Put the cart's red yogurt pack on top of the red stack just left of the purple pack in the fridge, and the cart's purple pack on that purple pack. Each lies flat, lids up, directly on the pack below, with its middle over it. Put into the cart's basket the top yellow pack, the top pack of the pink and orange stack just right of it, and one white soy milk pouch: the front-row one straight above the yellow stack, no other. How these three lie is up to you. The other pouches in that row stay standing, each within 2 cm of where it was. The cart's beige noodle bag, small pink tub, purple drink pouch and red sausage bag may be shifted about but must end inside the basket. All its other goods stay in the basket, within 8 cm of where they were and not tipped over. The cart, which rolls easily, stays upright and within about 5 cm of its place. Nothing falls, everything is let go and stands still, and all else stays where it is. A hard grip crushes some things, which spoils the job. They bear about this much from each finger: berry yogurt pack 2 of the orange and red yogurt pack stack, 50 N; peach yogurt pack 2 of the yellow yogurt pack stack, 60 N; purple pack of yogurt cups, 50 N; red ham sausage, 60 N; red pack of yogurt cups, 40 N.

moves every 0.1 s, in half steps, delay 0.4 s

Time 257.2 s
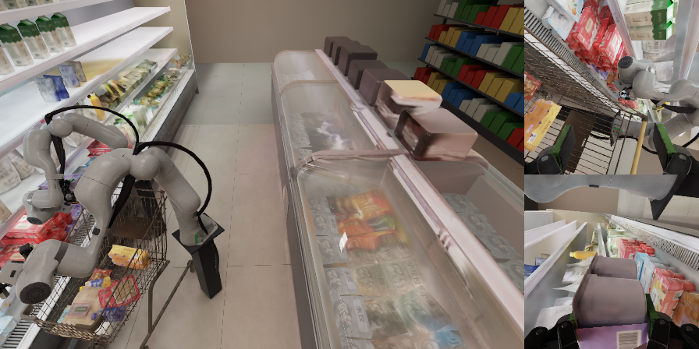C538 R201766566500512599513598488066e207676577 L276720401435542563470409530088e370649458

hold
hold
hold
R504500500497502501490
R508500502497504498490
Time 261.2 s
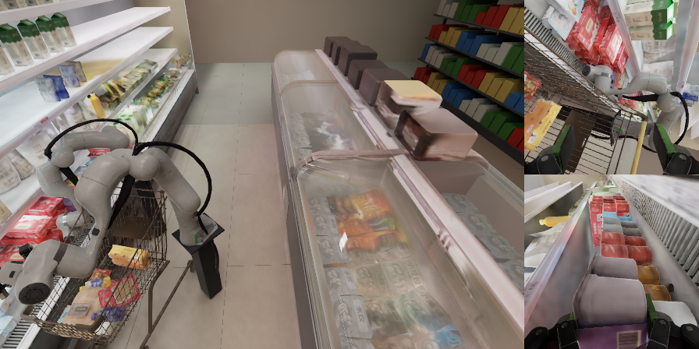C538 R180828587475506597502600495066e201716566 L275720401435542563470409530088e369649458

R503534502
R503536502498498499490
R503538502
R503538502
R503538502
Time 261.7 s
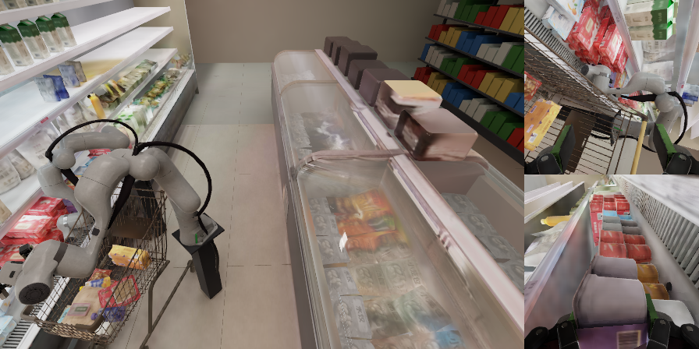C538 R179830586474504596501600496066e201718566 L275720401435542563470409530088e369649458

R503538502
R503538502
R503538502
R503536502
R503536502
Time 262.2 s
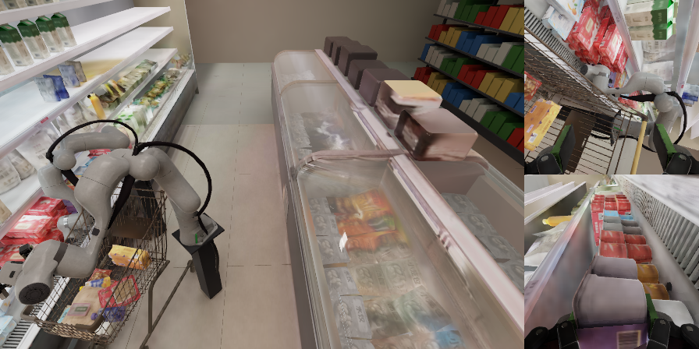C538 R179830586474503597500600497066e202720565 L275720401435542563470409530088e369649458

R503536502495500497490
R503534502493500496490
R503534502493500496490
R503532502491500495490
R503532502491502495490
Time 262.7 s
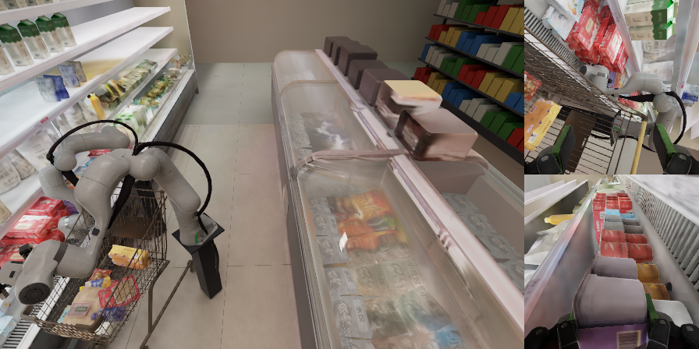C538 R179830586473501596500600499066e202721565 L275720401435542563470409530088e369649458

R503532502491502495490
R503530502491502495522
R503526502491502495522
R505520503491502495522
R509506505495502497514
R513492505
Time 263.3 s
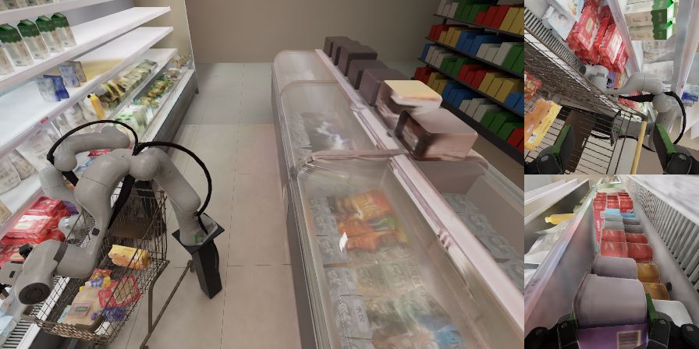C538 R179830586473501596500600499066e202721565 L275720401435542563470409530088e369649458

R513486505
R514488508491502495500
R514488508486502492500
R512496511477502487500
R511502517469502483500
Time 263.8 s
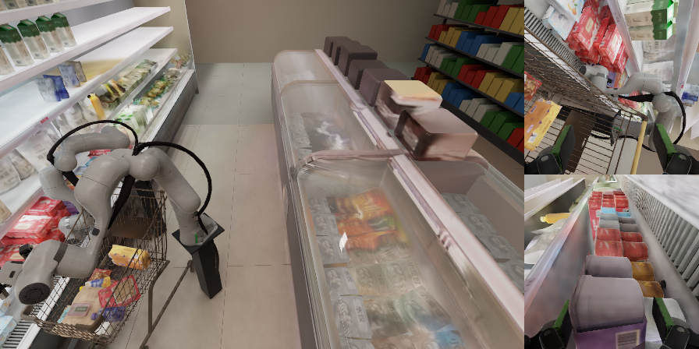C538 R179832586472503596500600497087e202721565 L276720401435542563470409530088e369649458

R512496523470504484500
R514490524476504486500
R519490515479504488500
R523488504481502489500
R530486487478500490500
R534484475475500491500
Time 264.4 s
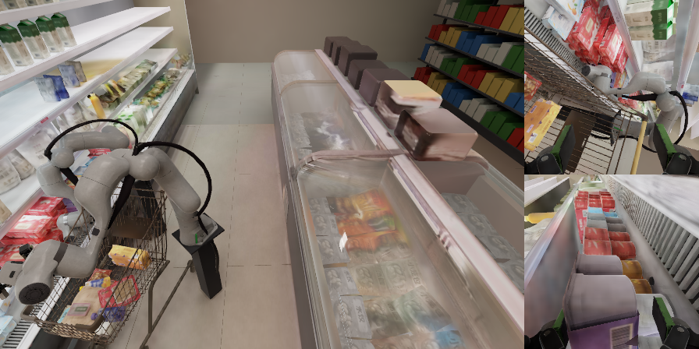C538 R178835585473516595505599485087e199716567 L275720401435542563470409530088e369649458

R539478467467502489500
R540470465461502488500
R542458469451502485500
R543446476443502482500
R554440505438492480500
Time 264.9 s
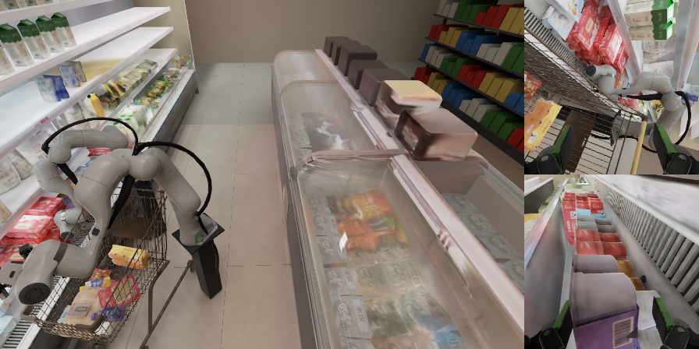C538 R180835581474527593509596475087e197708571 L275720401435542563470409530088e369649458

R567436532436484479500
R573440554444480481500
R573444566454480484500
R557454559471488491500
R539462545484494496500
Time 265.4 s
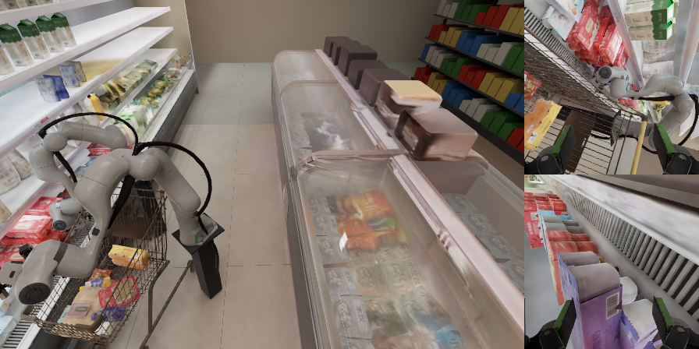C538 R185832572477558578521581445087e194692580 L275720401435542563470409530088e369649458

R526470528491498500500
R517478514493500501500
R515482510
R514482512
R510480515
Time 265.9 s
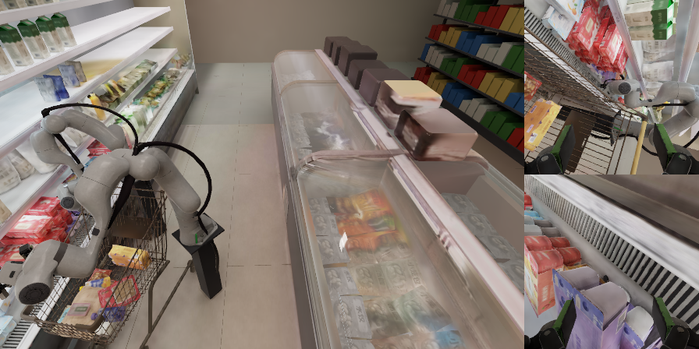C538 R192828579476573564532568434087e194675592 L275720401435542563470409530088e369649458

R506482515
R503488511
R500494504
hold
R500504496
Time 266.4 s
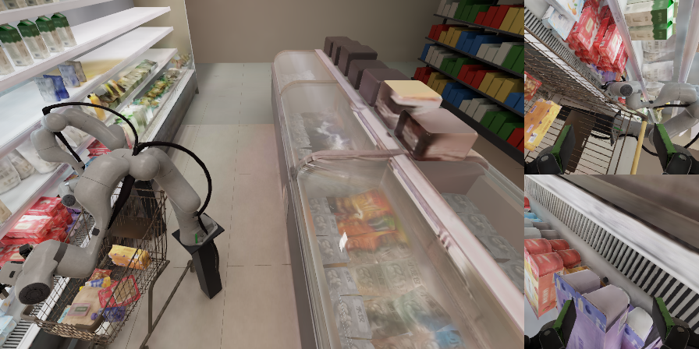C538 R194826580476574562532567433087e195673593 L275720401435542563470409530088e369649458

R501506494
R500506496
R500506496
R500506496
R500506496
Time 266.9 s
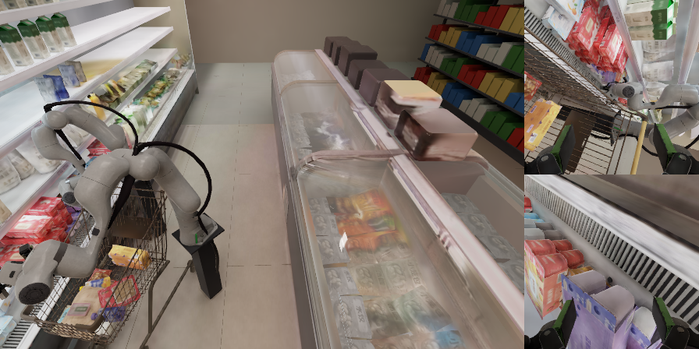C538 R194825580475575562532566432087e197670595 L275720401435542563470409530088e369649458

R500506496
R500506496
R500506496
R500506496
R502506497
R504506497
R503506499
R503504499
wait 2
R497498501
R496496503
R496496503
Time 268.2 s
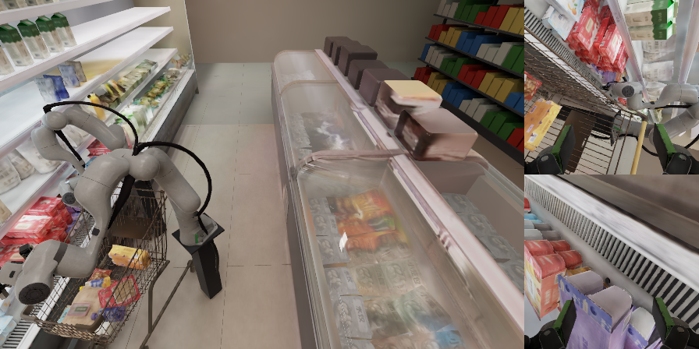C538 R195826580476575562532566432087e196671595 L275720401435542563470409530088e369649458

R498496503
R497498501491506500460
R499500497480512496460
R501504489451524489460
R500502488428534481460
R500494512428516478460
R502482538436494479460
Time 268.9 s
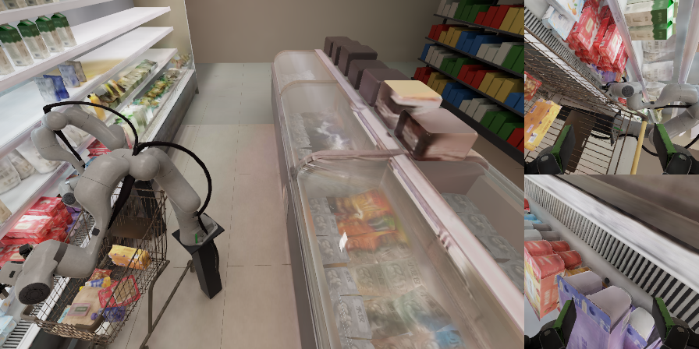C538 R195826579477576561531565431080e195671596 L275720401435542563470409530088e369649458

R513478564460456482463
R523480574476428486478
R520482575489416491492
R515482572496418495500
R497478555499438497500
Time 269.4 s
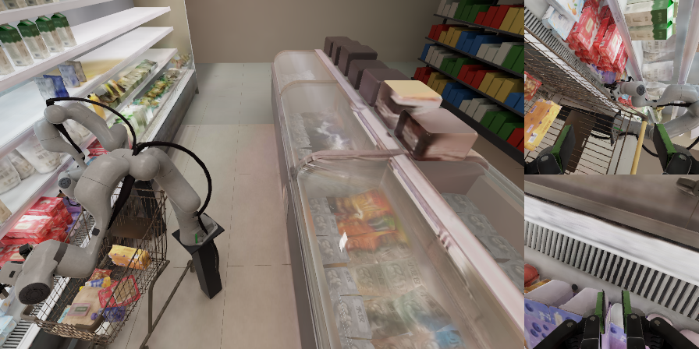C538 R193831576490595529532530410015e192667610 L275720401435542563470409530088e369649458

R481476542499458497500
R467472518499474497500
R459472505498484499500
R451474489498490499500
R451476482
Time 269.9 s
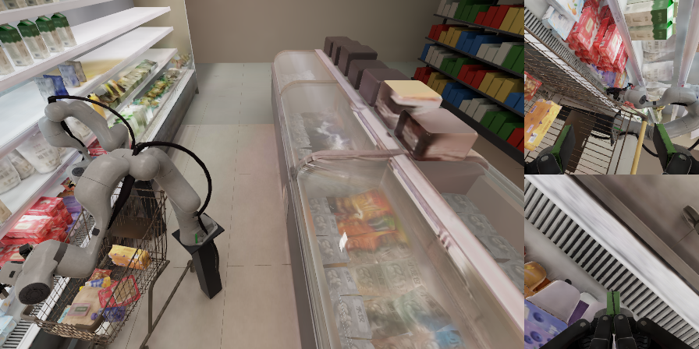C538 R195833588485597516569523431000e192665617 L275720401435542563470409530088e369649458

R450478479
R448480478
R441480474
R440482472
R441484470
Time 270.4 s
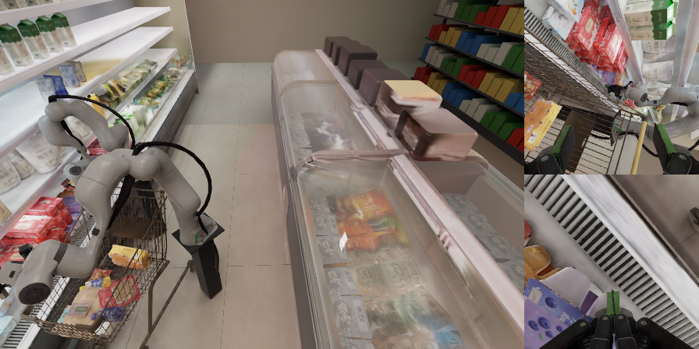C538 R188832587484597515574522437000e192665619 L275720401435542563470409530088e369649458

R442486468
R445490467
R445492467
R456494471
R465496476
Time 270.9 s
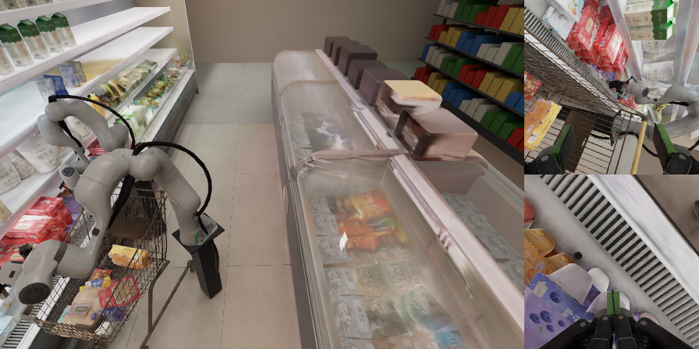C538 R179831582483597515574523437000e192665618 L275720401435542563470409530088e369649458

R484492484
R498486487
R521470491
R540452490
R546446496
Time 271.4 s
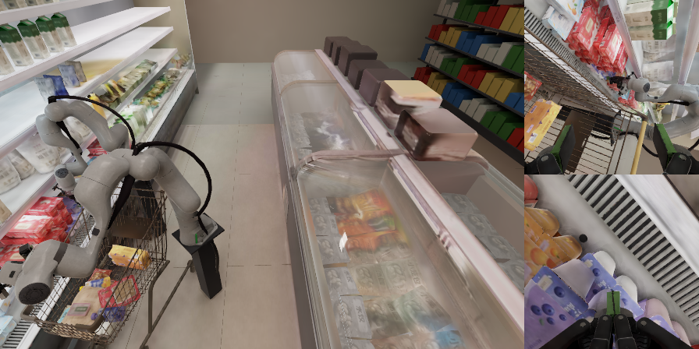C538 R173830579483597515574523437000e192665618 L275720401435542563470409530088e369649458

R545442505
R532448513
R519456515
R513464514
R510470510
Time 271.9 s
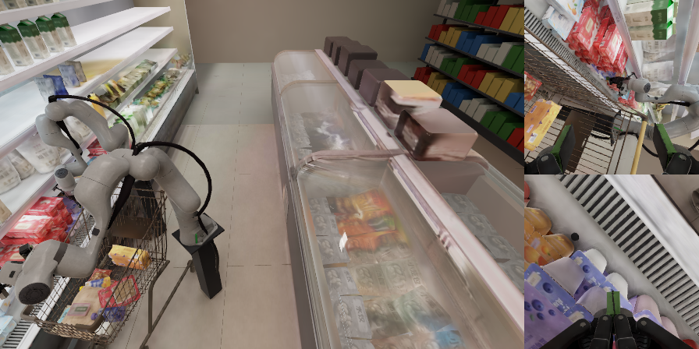C538 R177828576484598514575521437000e193664617 L275720401435542563470409530088e369649458

R510472510
R511474509
R507474508
R501478507
R497484505
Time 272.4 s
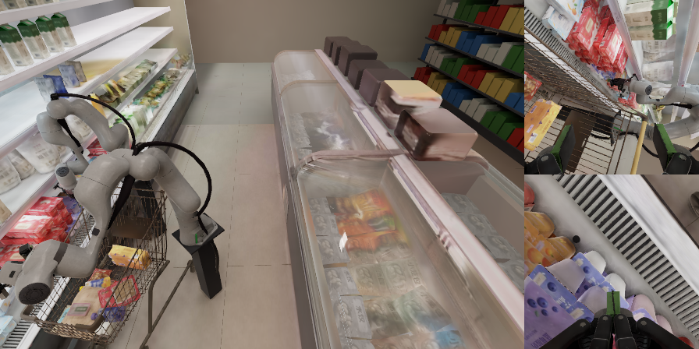C538 R179825576484598515575522437000e196661617 L275720401435542563470409530088e369649458

R496492503
hold
R499504497
R499508497
R499508497
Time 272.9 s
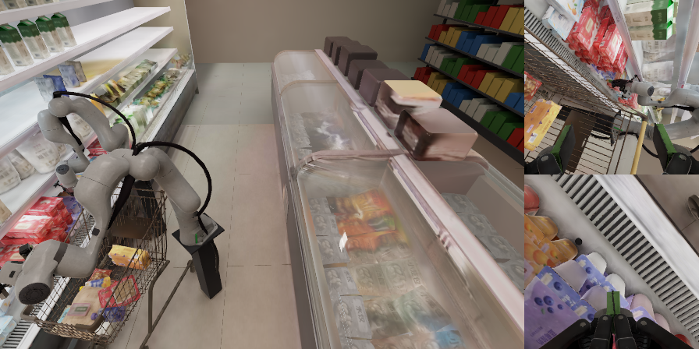C538 R180822578484598515575522438000e199658617 L275720401435542563470409530088e369649458

R499508497
R499508497
R499508497
R499508497
R499508497
R500508496
R500506496
R500506496
R497504496
R496502495
R497502498
hold
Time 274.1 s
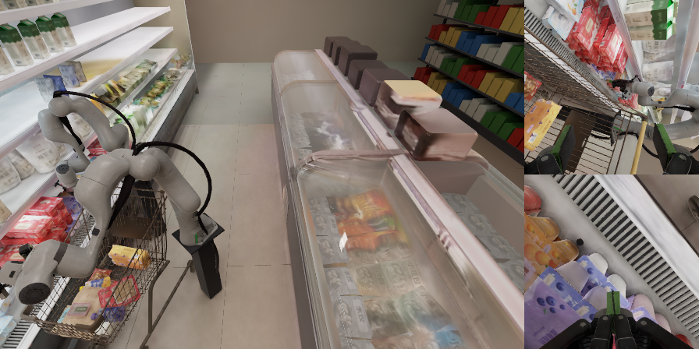C538 R180822578484598515575522437000e200657618 L275720401435542563470409530088e369649458

hold
hold
hold
R502494522503494506500
R504490543507486513500
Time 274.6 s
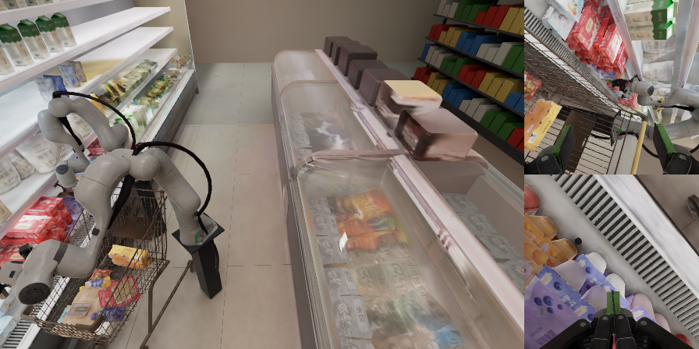C538 R180822577485598515575521437000e199658618 L275720401435542563470409530088e369649458

R505488562508480518500
R507482577511482522500
R509476583512482523500
R506468584511482525500
R488464592513478530500
R470462600515474536500
R444470593513476535500
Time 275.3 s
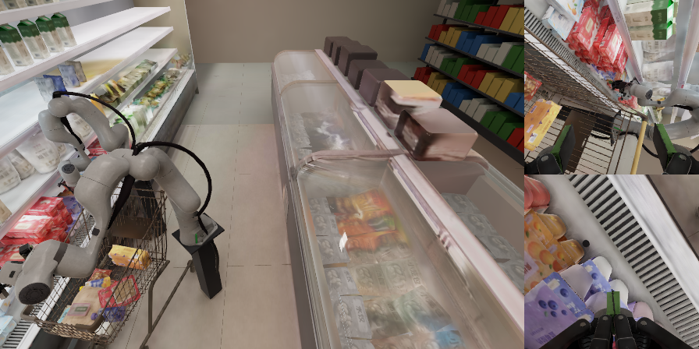C538 R181824584477596515581527448000e199658619 L275720401435542563470409530088e369649458

R427478578510480531500
R433482554507486524500
R426488543506486522500
R418494537506486522500
R427498528504488518500
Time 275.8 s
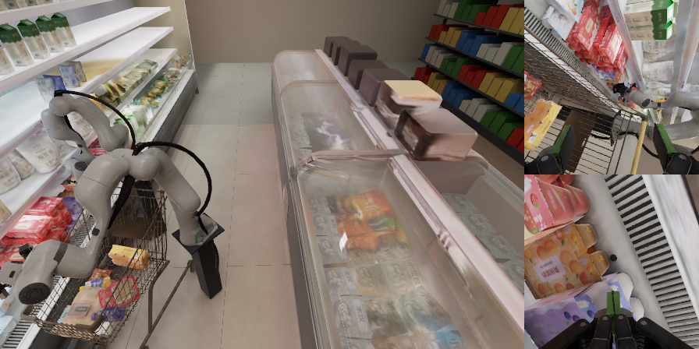C538 R177823597462591517584541464000e201656620 L275720401435542563470409530088e369649458

R429508520502492513500
R431520512501494510500
R426526505501496507500
R425532500502496505500
R429532495
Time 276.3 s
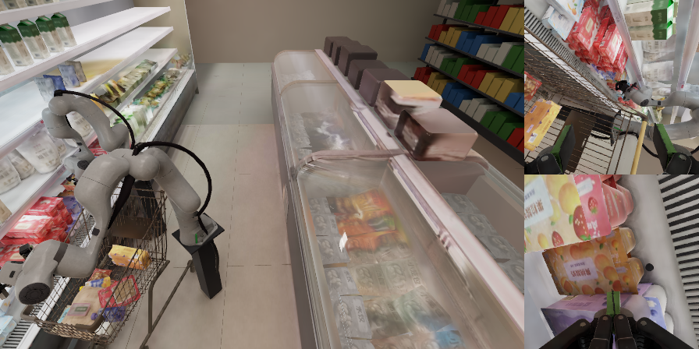C538 R163822605451585517581552474000e199657623 L275720401435542563470409530088e369649458

R435532494
R453524486
R469516478
R484508471
R493502464
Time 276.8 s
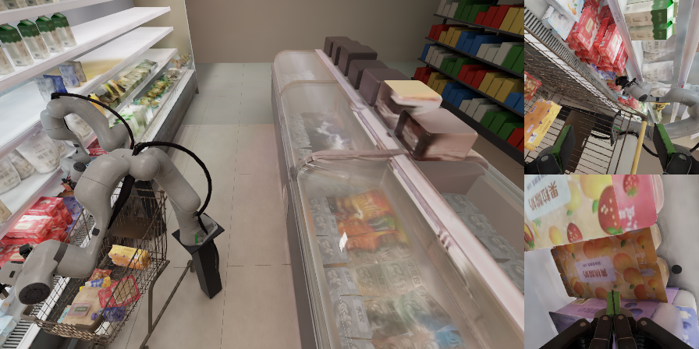C538 R153826605448584517580555475000e194661624 L275720401435542563470409530088e369649458

R495498459
R497500455
R497498460
R496498461
R498496478
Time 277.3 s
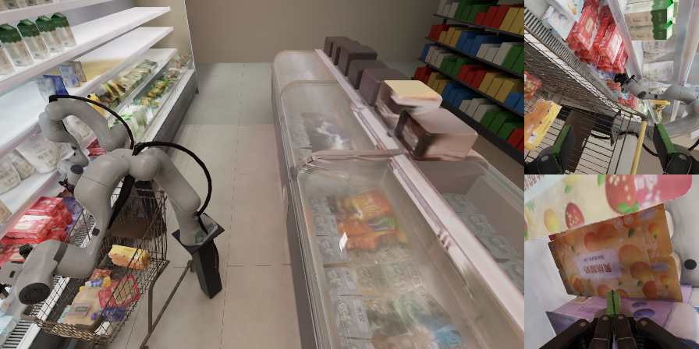C538 R148828601448584516580554476000e191665624 L275720401435542563470409530088e369649458

R499492493
R504486518
R506480538
R516468554
R526458565
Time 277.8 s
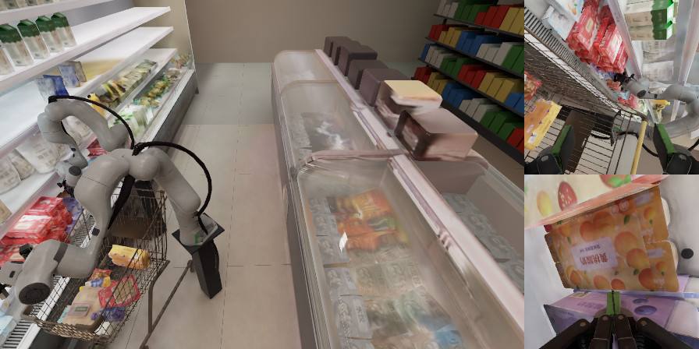C538 R148828598448584517580554476000e191665622 L275720401435542563470409530088e369649458

R546436557
R561416550
R562410537499500506500
R558410527498500508500
R538426519497500510500
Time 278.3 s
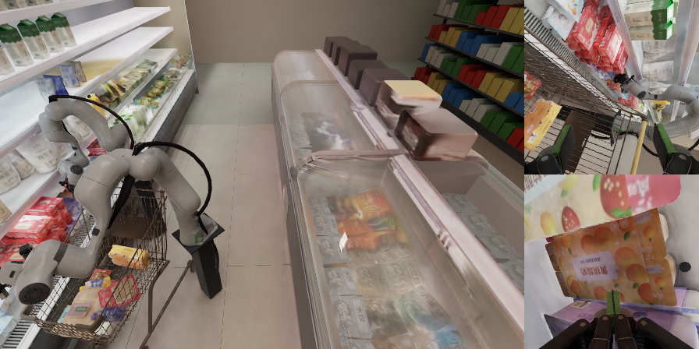C538 R151829605450585518582553476000e193663624 L275720401435542563470409530088e369649458

R523442513497500510500
R510458506497500510500
R505468503496500507500
R504472500496502507500
R504472500496502507500
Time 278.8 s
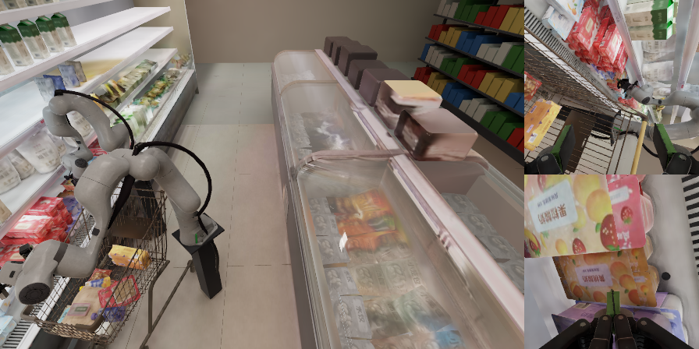C538 R159821610451585518582552477000e200656626 L275720401435542563470409530088e369649458

R503474502496502507500
R500476500497500505500
R498482499
R497488498
R497498496
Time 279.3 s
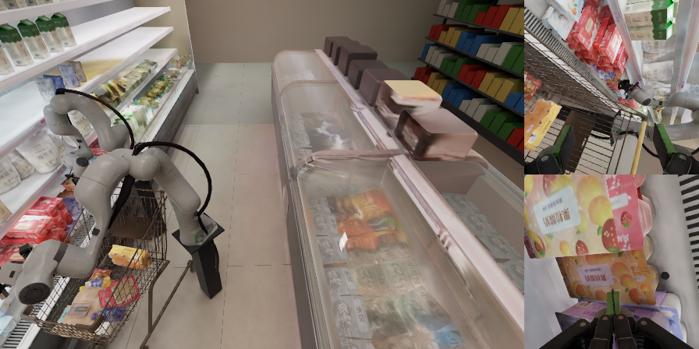C538 R160819610450585518581553477000e203654625 L275720401435542563470409530088e369649458

R499504497
R499508497
R500508500
R500508500
R499508502
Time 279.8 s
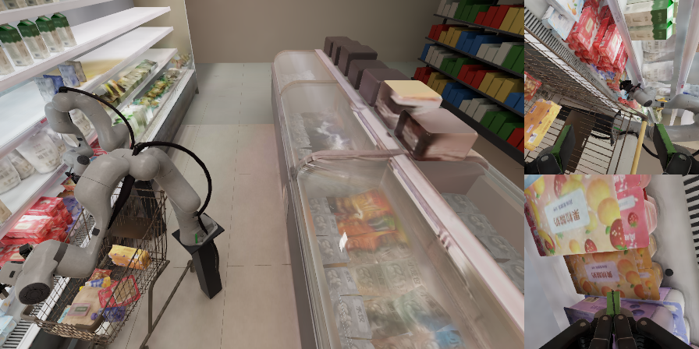C538 R160815610448584517580555476000e207651625 L275720401435542563470409530088e369649458

R499508502
R499508502
R500508500
R500508500
R499508497
R499508497
R498506499
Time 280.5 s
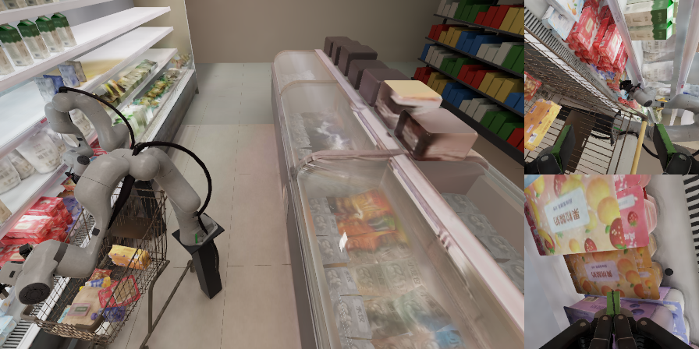C538 R160815610448584517580555476000e206651625 L275720401435542563470409530088e369649458

R497504498
R494502499
R494502499
R497502498
hold
hold
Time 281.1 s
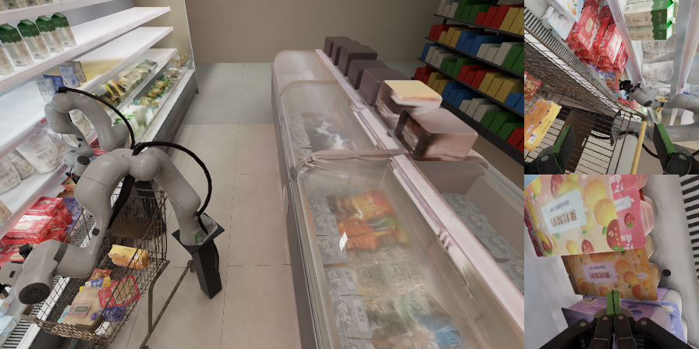C538 R161816610448584517580554476000e206652625 L275720401435542563470409530088e370649458

hold
hold
hold
R501502507500512500540
R501506514500522500540
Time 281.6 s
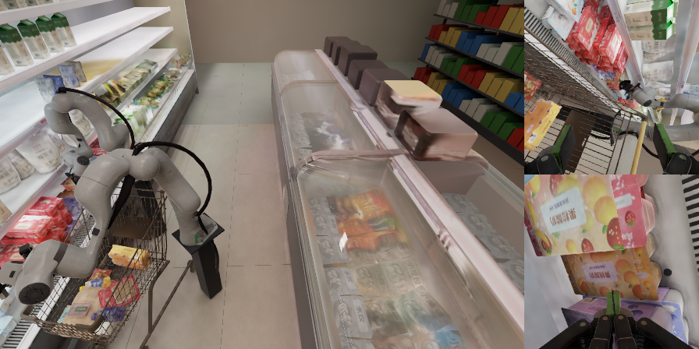C538 R160816610448584517580554476000e205652625 L275720401435542563470409530088e370649458

R505514532498552499540
R509522546499576497540
R507530554497588496540
R505536557497590496540
R494540556497576496539
R487544557497564496526
